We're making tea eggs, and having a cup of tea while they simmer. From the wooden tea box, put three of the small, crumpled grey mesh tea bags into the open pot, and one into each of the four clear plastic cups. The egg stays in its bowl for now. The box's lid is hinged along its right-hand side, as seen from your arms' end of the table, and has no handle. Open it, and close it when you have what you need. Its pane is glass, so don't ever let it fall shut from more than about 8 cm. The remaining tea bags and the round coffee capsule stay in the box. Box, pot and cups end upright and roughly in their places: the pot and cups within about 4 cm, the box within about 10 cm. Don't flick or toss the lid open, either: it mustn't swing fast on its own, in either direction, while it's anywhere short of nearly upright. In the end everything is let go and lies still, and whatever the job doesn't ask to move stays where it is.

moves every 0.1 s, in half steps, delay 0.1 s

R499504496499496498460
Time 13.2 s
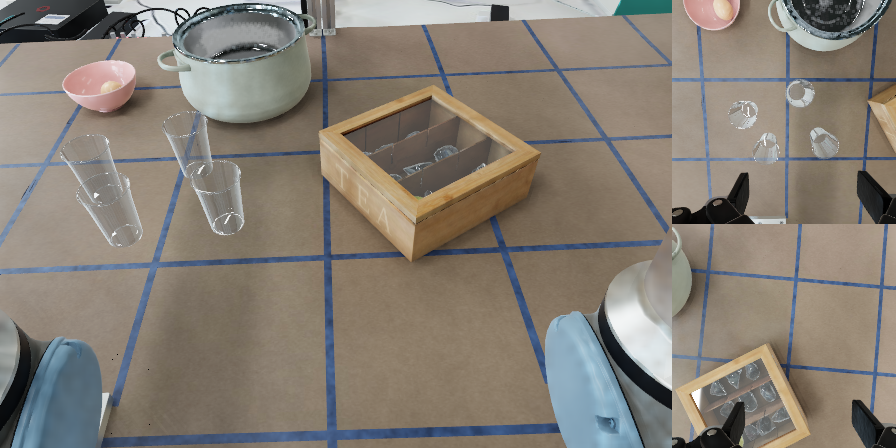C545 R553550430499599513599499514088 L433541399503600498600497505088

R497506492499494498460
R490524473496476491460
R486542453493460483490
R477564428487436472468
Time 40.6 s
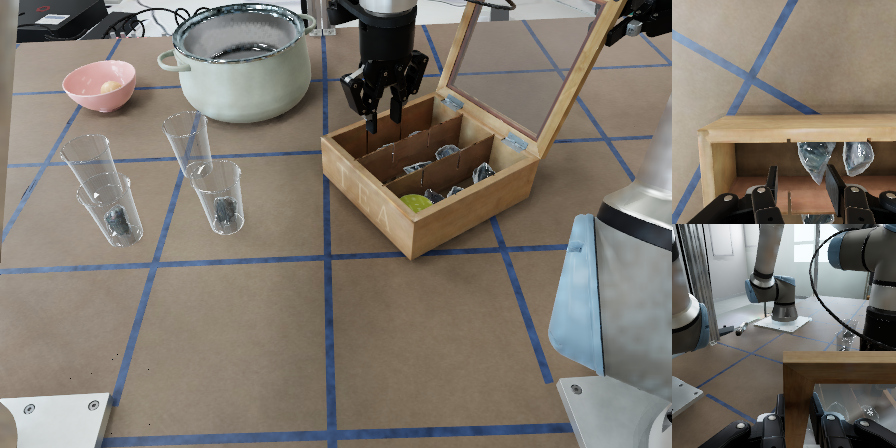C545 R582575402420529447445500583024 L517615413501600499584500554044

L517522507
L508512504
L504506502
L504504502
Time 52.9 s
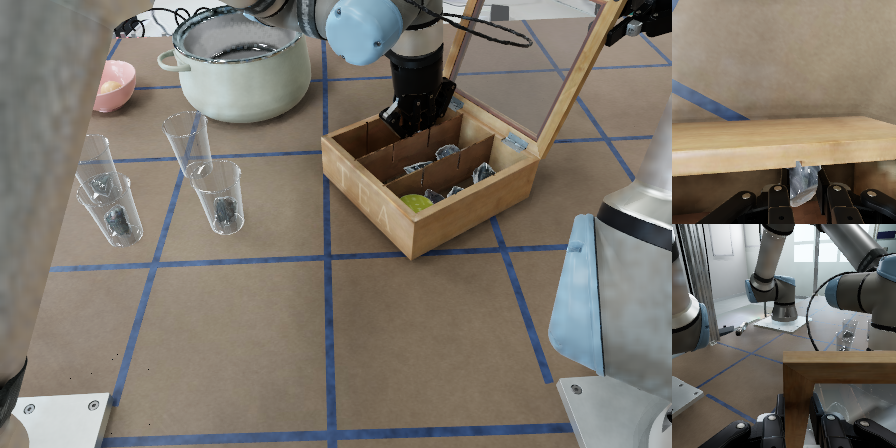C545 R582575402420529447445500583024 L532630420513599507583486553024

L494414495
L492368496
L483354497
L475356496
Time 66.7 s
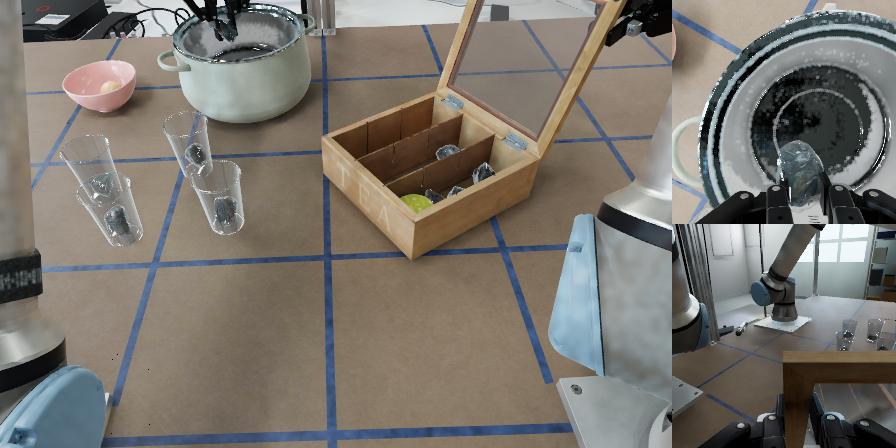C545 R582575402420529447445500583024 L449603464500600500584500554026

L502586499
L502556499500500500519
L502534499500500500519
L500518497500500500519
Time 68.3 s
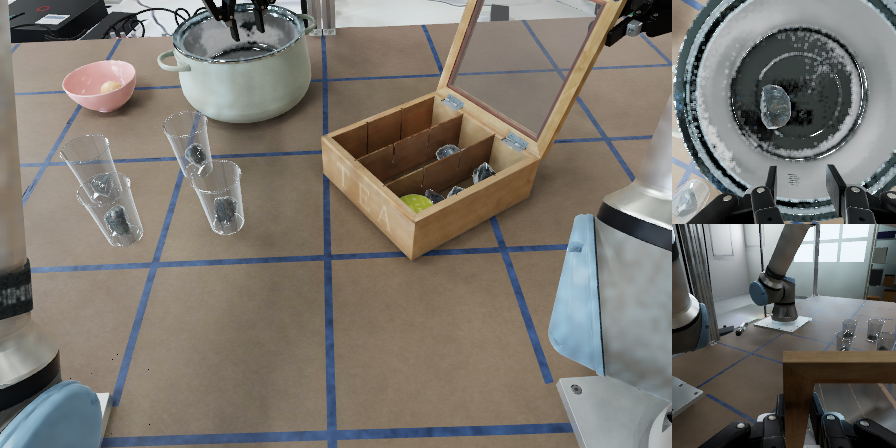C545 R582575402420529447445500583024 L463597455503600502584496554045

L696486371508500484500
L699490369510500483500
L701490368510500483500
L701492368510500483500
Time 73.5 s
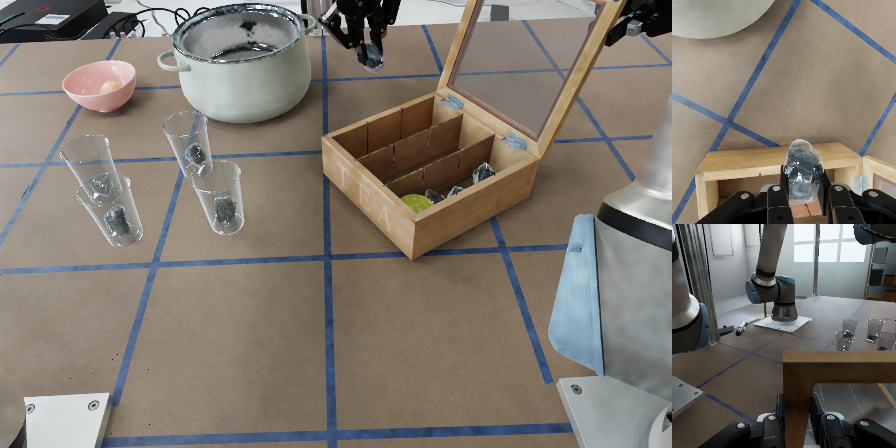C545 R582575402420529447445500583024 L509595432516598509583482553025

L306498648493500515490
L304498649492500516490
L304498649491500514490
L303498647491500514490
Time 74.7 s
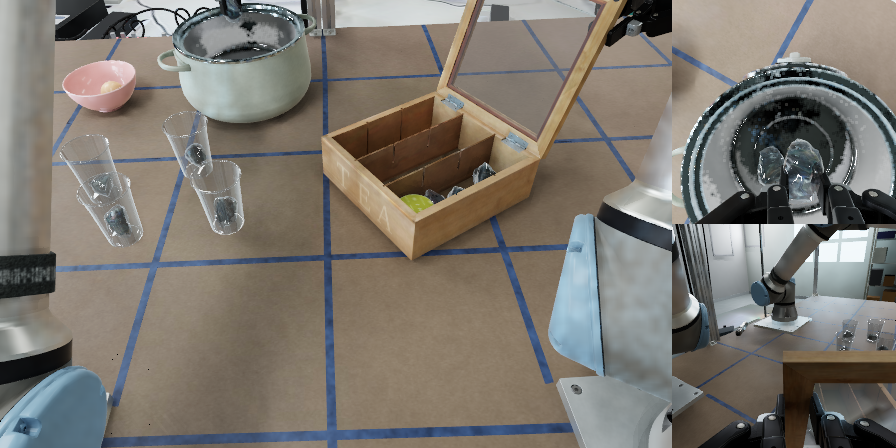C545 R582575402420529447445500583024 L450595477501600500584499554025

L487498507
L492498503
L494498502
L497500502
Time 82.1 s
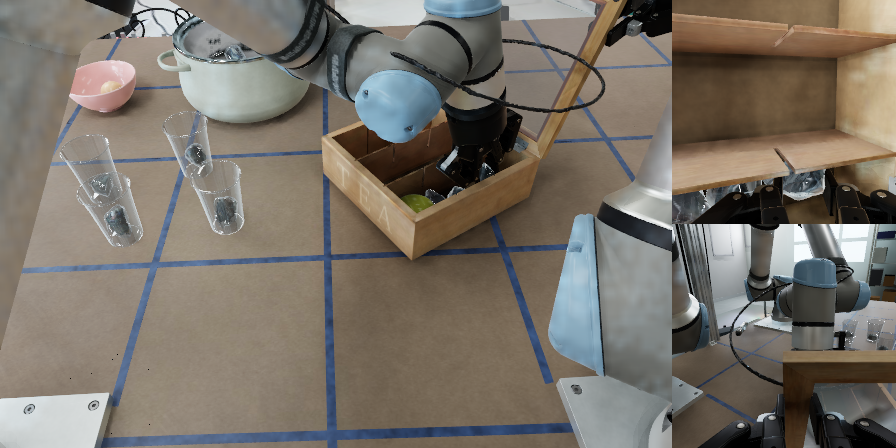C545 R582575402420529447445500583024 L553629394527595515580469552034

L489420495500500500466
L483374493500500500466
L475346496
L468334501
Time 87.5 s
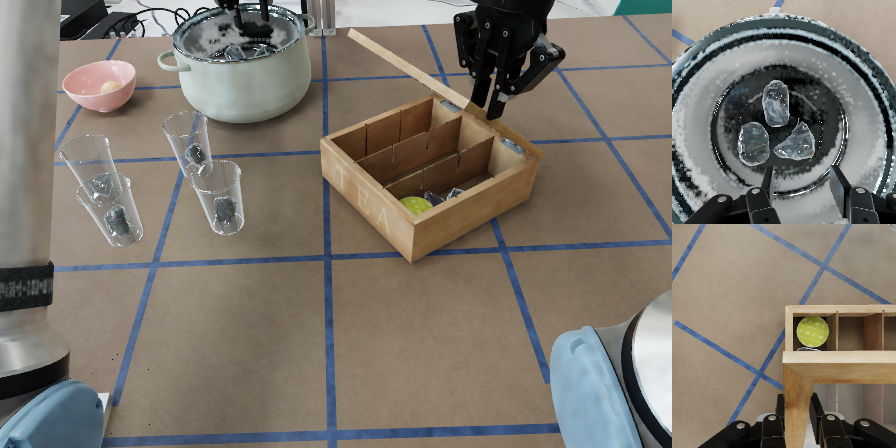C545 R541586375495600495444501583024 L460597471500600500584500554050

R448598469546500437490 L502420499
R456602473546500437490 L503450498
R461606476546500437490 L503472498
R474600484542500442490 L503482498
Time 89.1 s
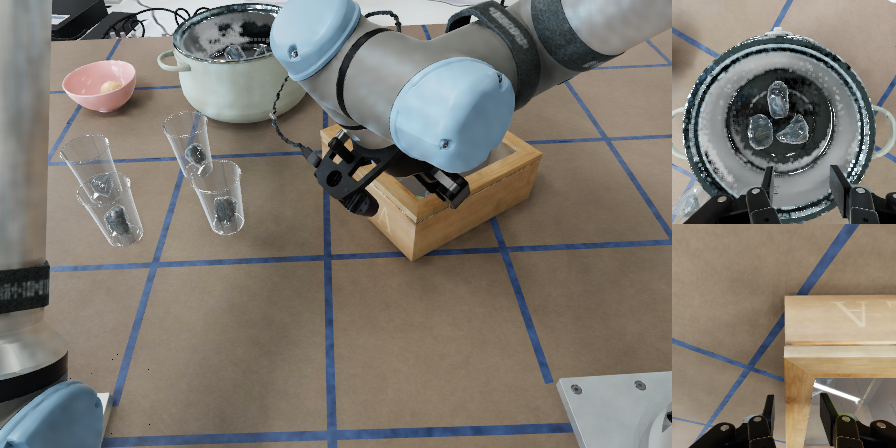C545 R533610370547583531445501584042 L460584471500600500584500554050

R498362501
R500382500
R500406500
R500440500
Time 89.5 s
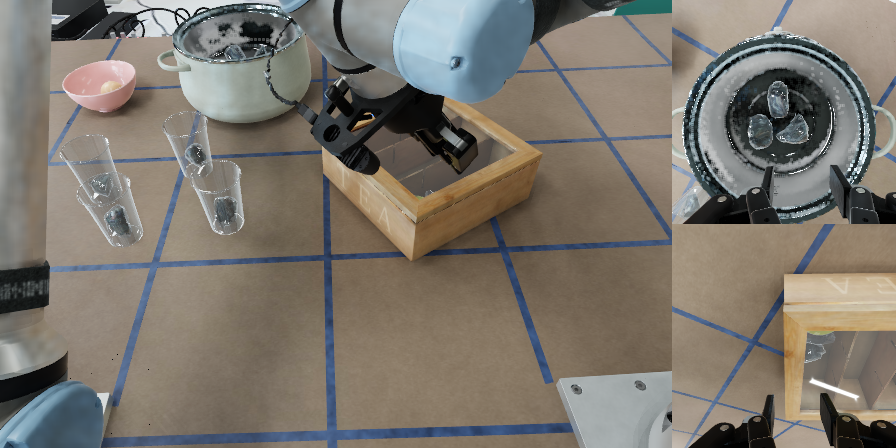C545 R533596370547583531445501584042 L460584471500600500584500554050

R500464500
R498482501
R498490501
R498496501
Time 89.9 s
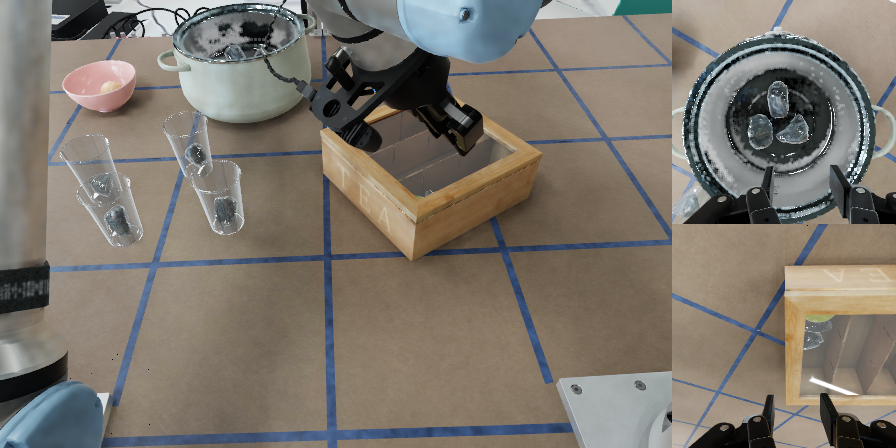C545 R533590370547583531445501584042 L460584471500600500584500554050

hold
hold
hold
hold
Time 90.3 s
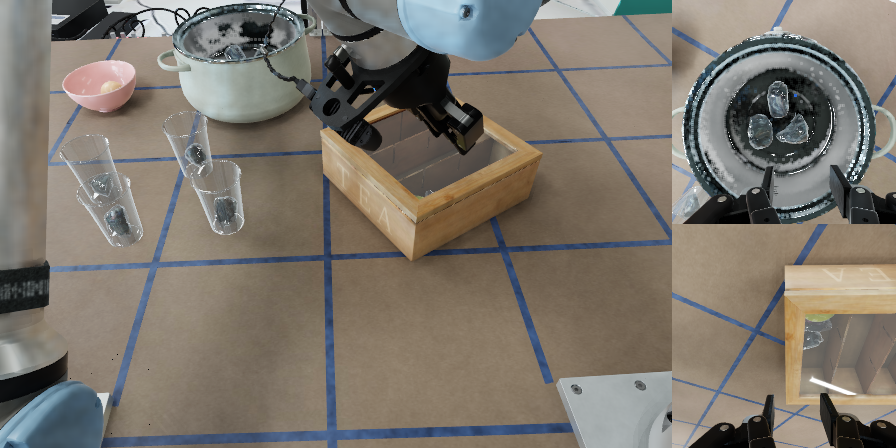C545 R533590370547583531445501584042 L460584471500600500584500554050

hold
hold
hold
hold
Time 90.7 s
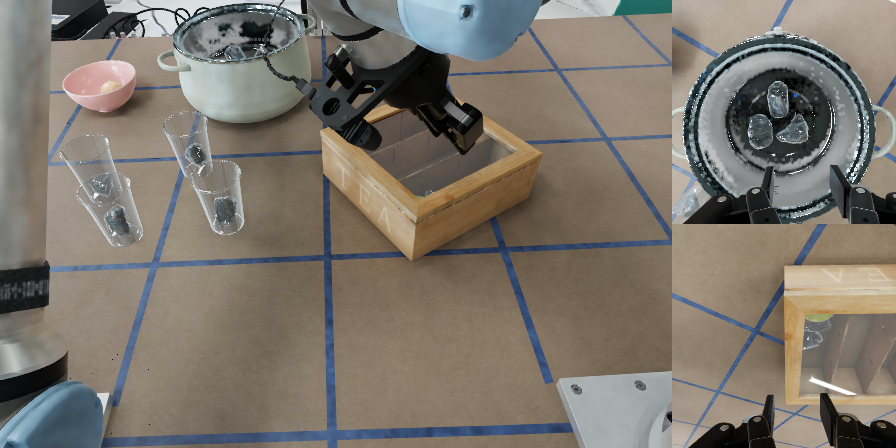C545 R533590370547583531445500584042 L460584471500600500584500554050

hold
hold
hold
hold
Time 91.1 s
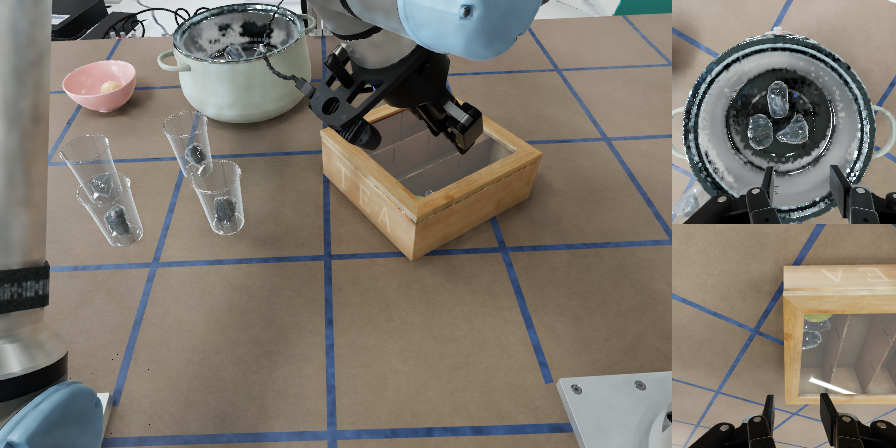C545 R533590370547583531445500584042 L460584471500600500584500554050

done
